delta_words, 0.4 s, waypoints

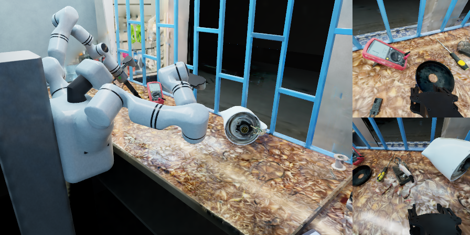R 66 468 1013, 20 82 54, 83 15 -53, 62. L -195 485 1412, 52 82 23, 39 1 -92, 48. Camera 559, 0 39 92, 100 0 0

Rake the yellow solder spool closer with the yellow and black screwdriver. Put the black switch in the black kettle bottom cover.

R left 81 down 27 away 140 tipnear 1 cw 5 tipright 4 L left 118 down 1 away 109 tipnear 2 cw 9 tipleft 3 open 3
